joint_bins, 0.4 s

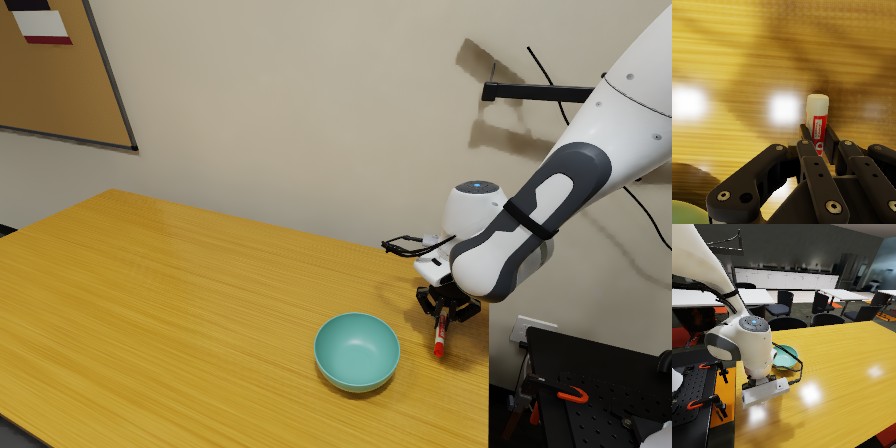R joints 5 12 -24 -150 15 161 -125, 400 -164 27, 1 -1 -100, -100 -2 -1, 18. Camera 448 391 612, 29 -79 -53, -94 -34 0

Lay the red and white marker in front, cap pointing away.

125 125 130 128 125 126 130 1
